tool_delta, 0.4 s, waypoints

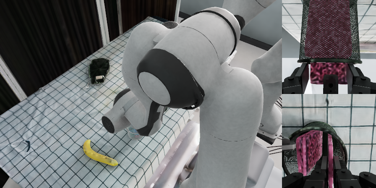R 104 744 667, 3 100 2, 62 -3 79, 5. L 71 763 619, 58 40 71, -78 1 63, 44. Camera 880, 0 77 64, 100 1 0

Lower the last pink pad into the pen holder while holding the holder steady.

R501494518503500502495 L513502504499504501499
